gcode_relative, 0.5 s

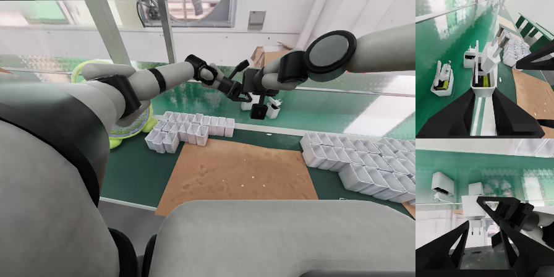R 519 -102 163, 79 -2 -61, 7 100 6, 59. L 559 -107 101, -16 -88 -44, -94 0 33, 30. Base. Camera 61 60 375, 70 0 -71, 0 -100 0

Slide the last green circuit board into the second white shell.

T1 G91 G1 X-9.9 Y-1.0 Z21.5 A0.4 B-0.7 C-0.1 S59.9
T2 G91 G1 X11.4 Y-18.3 Z-38.5 A-1.0 B-16.8 C2.8 S0.0
